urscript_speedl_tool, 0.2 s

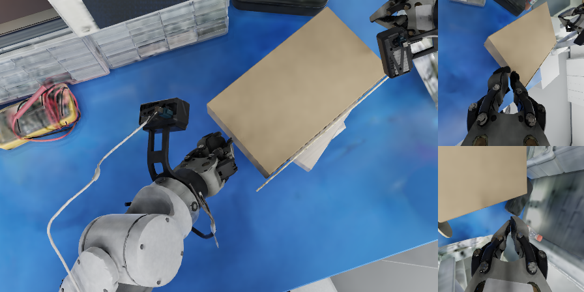R 273 650 373, -59 73 36, -38 -64 66, 0. L 12 639 137, 46 64 62, 83 -56 -2, 0. Camera 887, 0 98 21, 100 0 0

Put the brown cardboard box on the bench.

speedl(in_tool([-0.002, -0.027, 0.030, 0.00, 0.00, 0.00]), a=5) # right
rq_move(255) # right
speedl(in_tool([-0.018, -0.022, 0.039, 0.00, 0.01, 0.01]), a=5) # left
rq_move(255) # left
